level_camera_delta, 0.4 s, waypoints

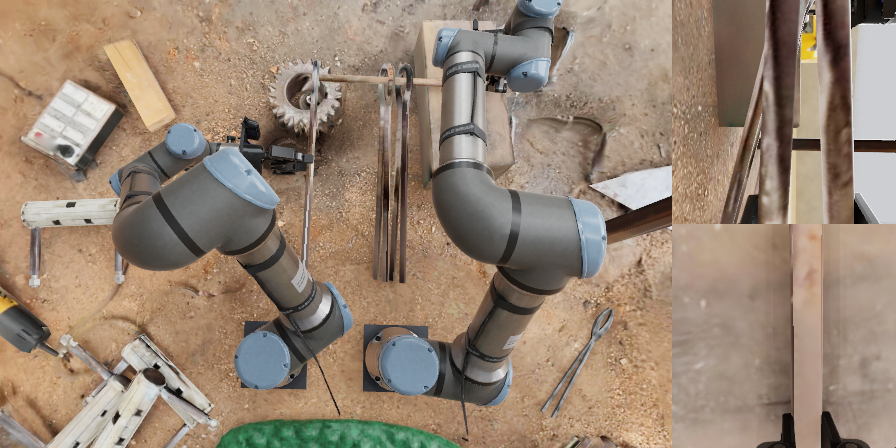R 384 1086 595, 0 100 -1, 5 1 100, 18. L -68 1097 389, 100 7 -4, 7 -100 1, 55. Camera 1245, 0 98 21, 100 0 0

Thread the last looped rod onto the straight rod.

R500500500500500500482 L560509497506499515460
